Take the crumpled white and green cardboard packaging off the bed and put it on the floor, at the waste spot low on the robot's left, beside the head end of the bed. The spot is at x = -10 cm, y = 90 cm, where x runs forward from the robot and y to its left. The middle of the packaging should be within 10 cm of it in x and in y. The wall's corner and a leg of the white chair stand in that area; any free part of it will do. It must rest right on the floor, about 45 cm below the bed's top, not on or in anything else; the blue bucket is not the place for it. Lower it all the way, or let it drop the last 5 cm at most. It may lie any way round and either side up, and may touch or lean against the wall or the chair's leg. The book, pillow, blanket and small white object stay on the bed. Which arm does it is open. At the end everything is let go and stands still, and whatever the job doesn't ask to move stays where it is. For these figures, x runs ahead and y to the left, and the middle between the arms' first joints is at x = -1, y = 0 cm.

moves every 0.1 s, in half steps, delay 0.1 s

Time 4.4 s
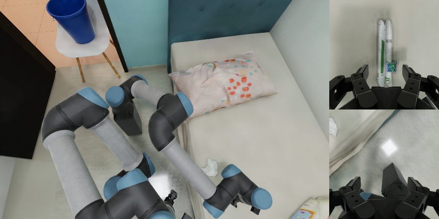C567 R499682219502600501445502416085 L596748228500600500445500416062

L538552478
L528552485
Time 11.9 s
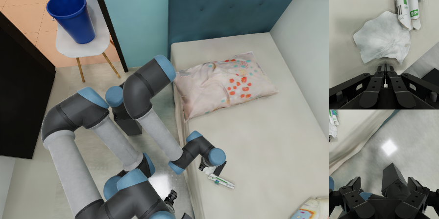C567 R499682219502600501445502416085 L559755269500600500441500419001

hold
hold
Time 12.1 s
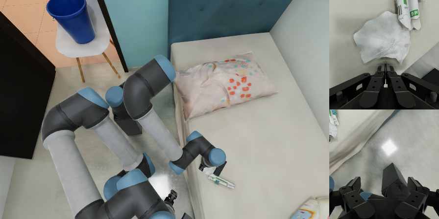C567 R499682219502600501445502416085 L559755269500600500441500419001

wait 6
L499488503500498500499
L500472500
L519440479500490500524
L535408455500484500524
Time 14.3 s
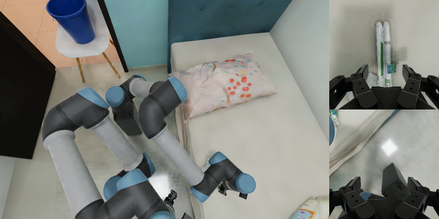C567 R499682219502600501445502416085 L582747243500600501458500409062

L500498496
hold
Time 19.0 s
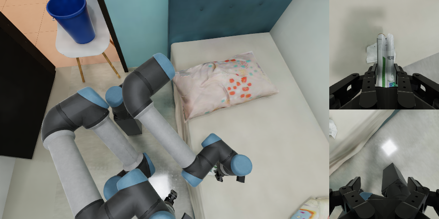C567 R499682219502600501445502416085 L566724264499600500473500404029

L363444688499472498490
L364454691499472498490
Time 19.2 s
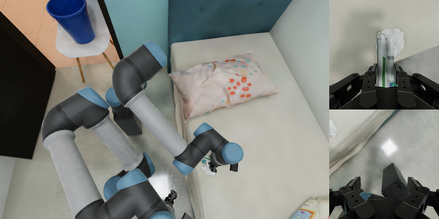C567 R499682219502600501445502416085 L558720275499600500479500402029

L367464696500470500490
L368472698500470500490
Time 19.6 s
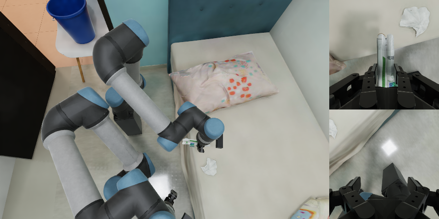C567 R499682219502600501445502416085 L542716298499600500491500400029

L373490703499468498490
L373494703499468498490
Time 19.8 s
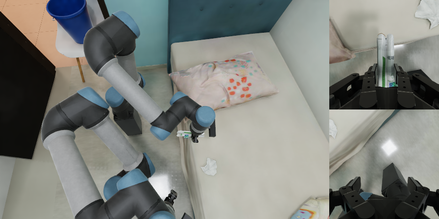C567 R499682219502600501445502416085 L535715310499600500497500400029

L373500704499466498490
L376504705500466500490
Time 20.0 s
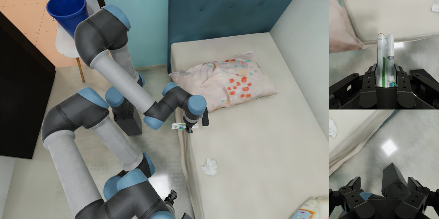C567 R499682219502600501445502416085 L527714322500600500504500400029

L376510705500466500490
L376514705500466500490
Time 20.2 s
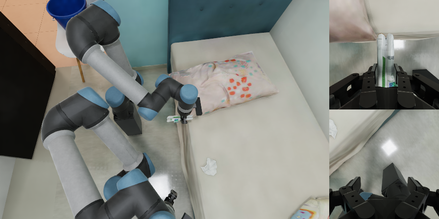C567 R499682219502600501445502416085 L520714334500600500511500401029

L376520705500466500490
L378524704500466500490
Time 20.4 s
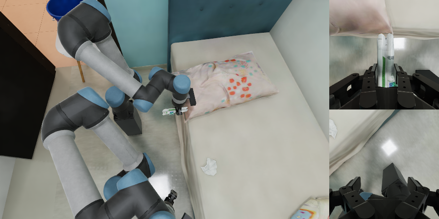C567 R499682219502600501445502416085 L513715347500600500518500402029

L378528704500466500490
L378532704500466500490
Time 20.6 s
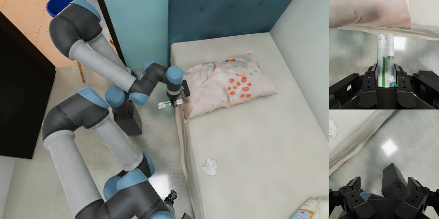C567 R499682219502600501445502416085 L506717359500600500525500403029

L377536703500466500490
L378540700500466500490
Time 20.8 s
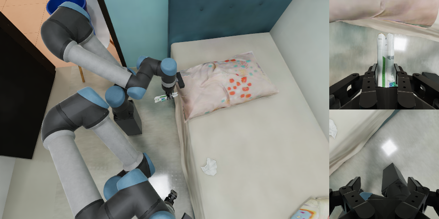C567 R499682219502600501445502416085 L500718371500600500532500405029

L377546698500466500490
L377550698500466500490
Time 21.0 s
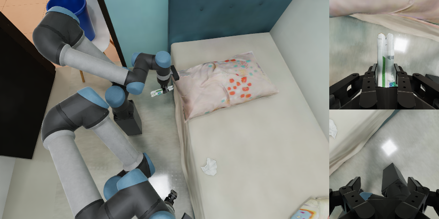C567 R499682219502600501445502416085 L493721383500600500538500408029

L378556695500466500490
L377562694500466500490
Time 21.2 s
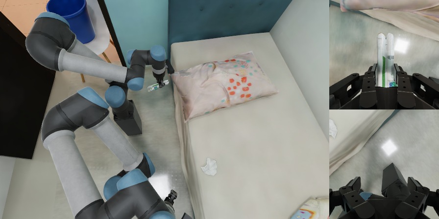C567 R499682219502600501445502416085 L486724395500600500545500411029

L375570690500468500490
L374576688500468500490
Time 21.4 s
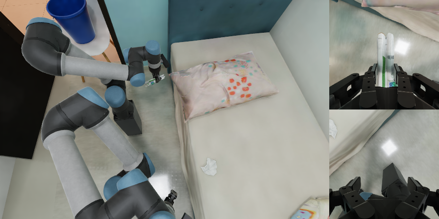C567 R499682219502600501445502416085 L479727407500600500551500414029

L372582685500470500490
L373588682500470500490
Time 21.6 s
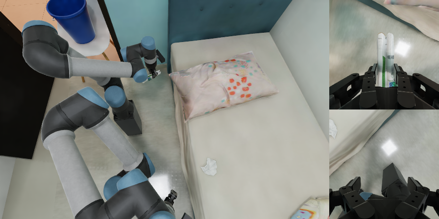C567 R499682219502600501445502416085 L472732419500600500557500418029

L372598676500470500490
L373604673500472500490
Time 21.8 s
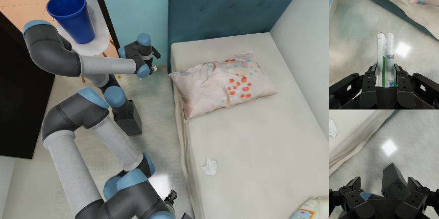C567 R499682219502600501445502416085 L465737430500600500562500421029

L372612667500472500490
L371620661500474500490
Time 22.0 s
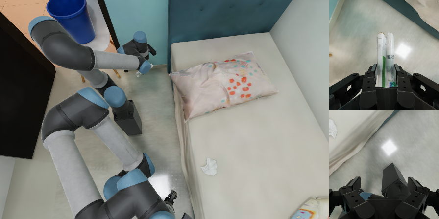C567 R499682219502600501445502416085 L458744440500600500566500425029

L371630652500476500490
L372638645500476500490
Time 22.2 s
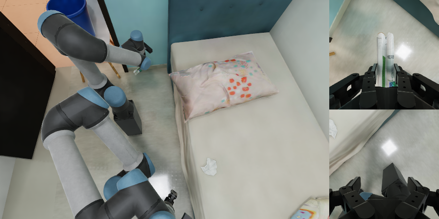C567 R499682219502600501445502416085 L450751450500600499570500429029

L374648635500478500490
L373656626500478500490
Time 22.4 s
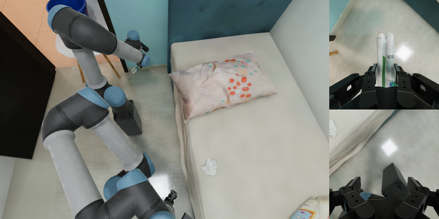C567 R499682219502600501445502416085 L443759458500600499574500432029

L380654609500482500490
L388650593502484499490
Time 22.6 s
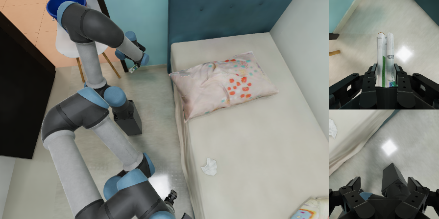C567 R499682219502600501445502416085 L436769466500600499577500436029

L410624569502488499490
L429598550502490499490
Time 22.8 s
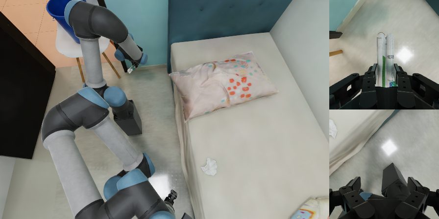C567 R499682219502600501445502416085 L429777471500600499578500438029

L453564531500494500490
L472538519
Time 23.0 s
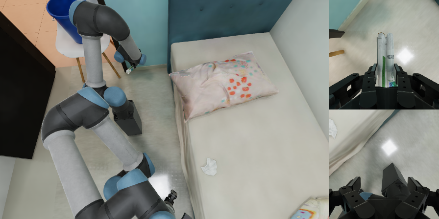C567 R499682219502600501445502416085 L426783474500600500580500440029

L483520511
L491508505
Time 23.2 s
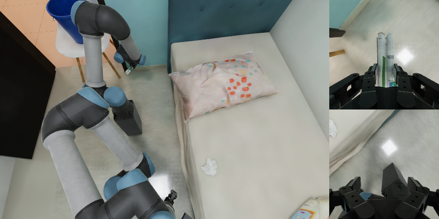C567 R499682219502600501445502416085 L424785475500600499580500440029

L495502503
L496500502
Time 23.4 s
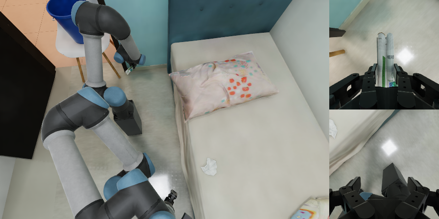C567 R499682219502600501445502416085 L424786475500600499580500440029

hold
hold
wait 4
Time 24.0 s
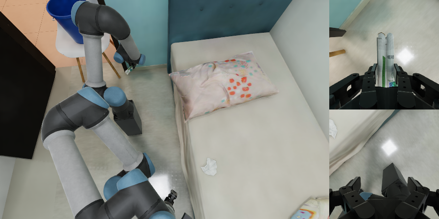C567 R499682219502600501445502416085 L423786475500600499580500440029

L494510505
L487522514
L469554532
L453584549
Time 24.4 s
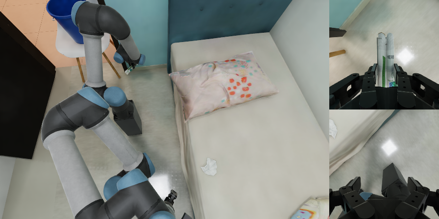C567 R499682219502600501445502416085 L423787476500600499580500440029

L434620568
L420648581
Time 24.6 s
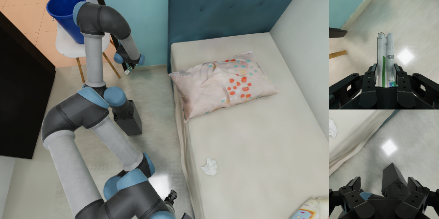C567 R499682219502600501445502416085 L420792480500600499580500440029

L414670587
L411684589
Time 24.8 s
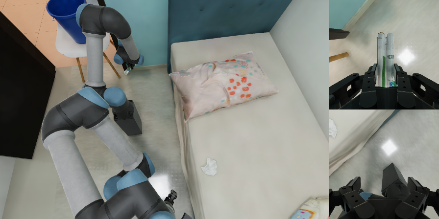C567 R499682219502600501445502416085 L415801485500600499580500440029

L414696582
L419704578
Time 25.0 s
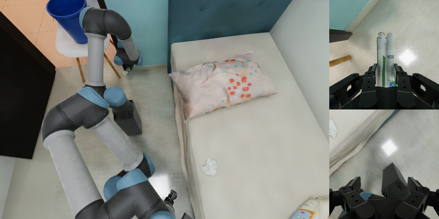C567 R499682219502600501445502416085 L409813490500600499580500440029

L427712567
L436718560
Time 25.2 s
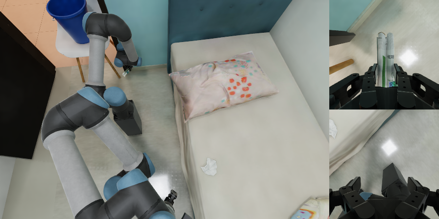C567 R499682219502600501445502416085 L405825495500600499580500440029

L450714546
L459710534
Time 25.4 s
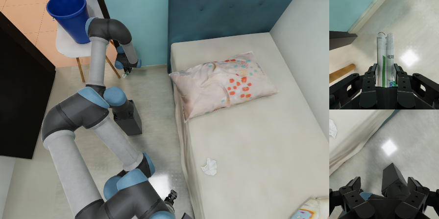C567 R499682219502600501445502416085 L401838499500600499580500440029

L471680522
L481652512
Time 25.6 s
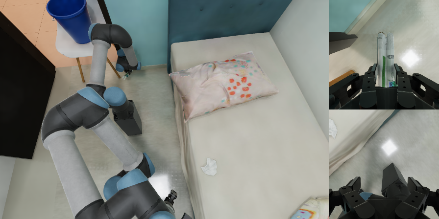C567 R499682219502600501445502416085 L399850501500600499580500440029

L489614505
L494586501
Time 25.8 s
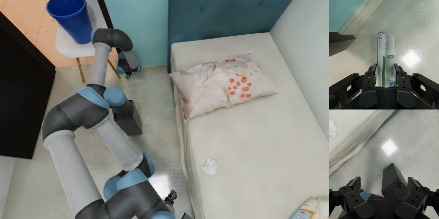C567 R499682219502600501445502416085 L398859502500600499580500440029

L497556499
L499534498
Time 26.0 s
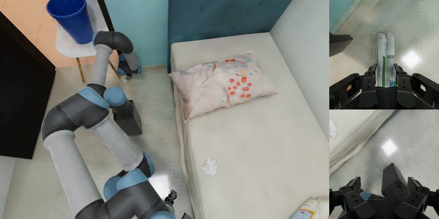C567 R499682219502600501445502416085 L397863502500600499580500440029

L499518498
L499510498
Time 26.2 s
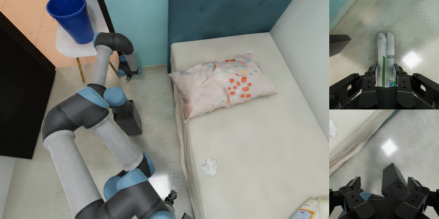C567 R499682219502600501445502416085 L397865502500600499580500440029

L499504498
hold
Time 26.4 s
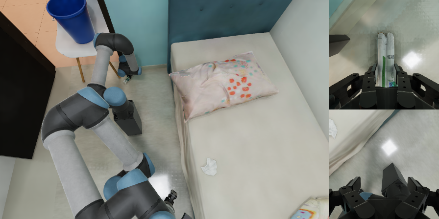C567 R499682219502600501445502416085 L397866502500600499580500440029

hold
L500498500500500500534
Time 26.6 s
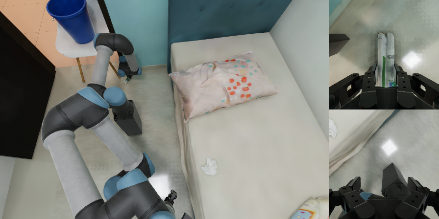C567 R499682219502600501445502416085 L397866502500600499580500440029

L500498500500500500534
L500496500500500500534
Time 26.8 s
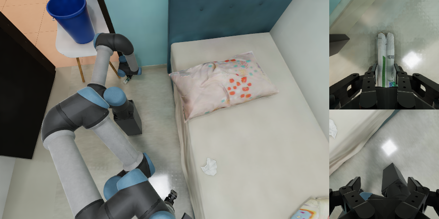C567 R499682219502600501445502416085 L397866502500600499580500440029

L500496500500500500534
L500482500500500500530
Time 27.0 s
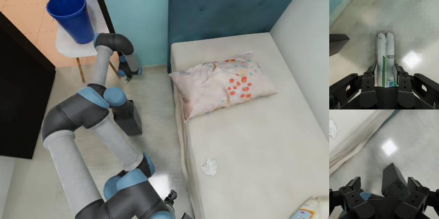C567 R499682219502600501445502416085 L397866502500600499580500440047

L500468500500500500515
L499428498
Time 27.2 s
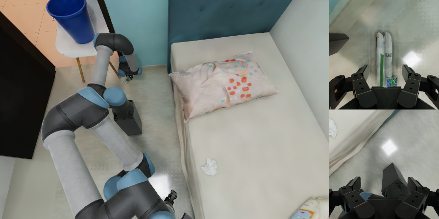C567 R499682219502600501445502416085 L397865501500600499580499440062

L499392494
L497362486
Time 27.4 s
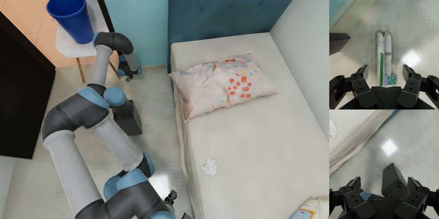C567 R499682219502600501445502416085 L397861501500600499580499440062

L493344477
L493362474
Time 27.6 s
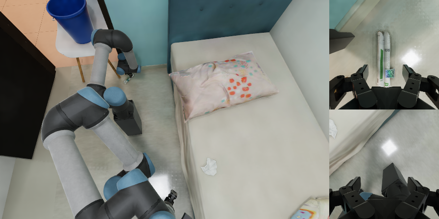C567 R499682219502600501445502416085 L397852500500600499580499440062

L492386475
L495422482
